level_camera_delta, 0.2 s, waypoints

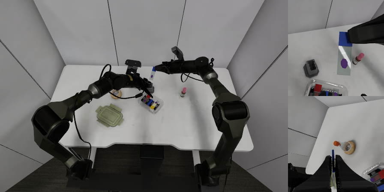R 68 630 591, -84 43 34, 54 76 37, 2. L 6 652 522, 56 66 50, 80 -27 -53, 38. Camera 910, 0 83 56, 100 0 0

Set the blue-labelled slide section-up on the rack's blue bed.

R491501495500497500498 L494489502503498496501
